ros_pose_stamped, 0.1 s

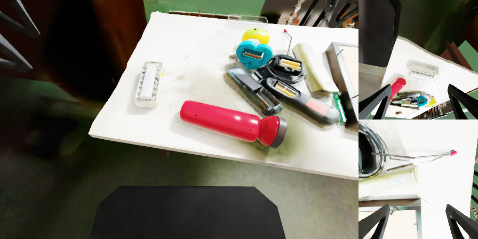R 674 -377 103, 0 0 -100, 95 -33 0, 81. L 436 261 175, 9 -30 -95, 95 30 0, 84. Base. Camera 218 26 326, 51 0 -86, 0 -100 0
right_pose: {position: {x: 0.6739, y: -0.3770, z: 0.1027}, orientation: {x: -0.814, y: -0.581, z: 0.001, w: 0.001}}
right_gripper: {position: 0.0807}
left_pose: {position: {x: 0.4355, y: 0.2612, z: 0.1752}, orientation: {x: 0.585, y: 0.795, z: -0.094, w: 0.129}}
left_gripper: {position: 0.0837}
base: {forward: 0.0000, left: 0.0000, turn_left: 0.000}

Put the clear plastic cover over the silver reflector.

right_pose: {position: {x: 0.6740, y: -0.3769, z: 0.1028}, orientation: {x: -0.814, y: -0.581, z: 0.001, w: 0.001}}
right_gripper: {position: 0.0827}
left_pose: {position: {x: 0.4354, y: 0.2610, z: 0.1753}, orientation: {x: 0.585, y: 0.795, z: -0.095, w: 0.130}}
left_gripper: {position: 0.0850}
base: {forward: 0.0087, left: 0.0038, turn_left: 0.018}
